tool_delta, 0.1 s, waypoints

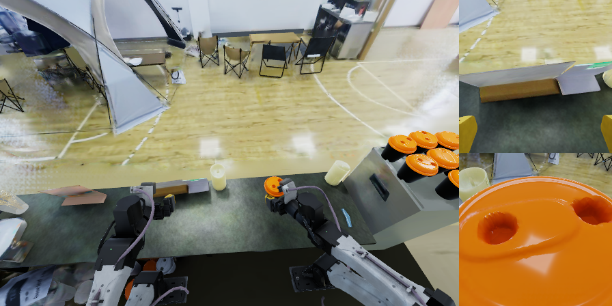R 177 672 356, -44 38 81, 88 0 48, 67. L -291 622 312, -3 51 86, 100 0 3, 93. Camera 850, -1 76 65, 100 2 0

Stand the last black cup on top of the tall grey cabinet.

R518549458478502509498 L500500499500499500501
